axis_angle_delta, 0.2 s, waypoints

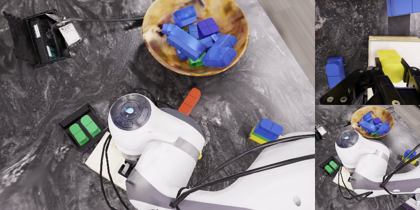R 387 309 101, -1 2 -100, -49 87 2, 31. Camera 204 358 930, 33 -19 -92, -51 -86 0

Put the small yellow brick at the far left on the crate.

position: 0.5 0.0 0.3; rotation: -0.79 -0.48 -0.39 1.2; gripper: 0.0
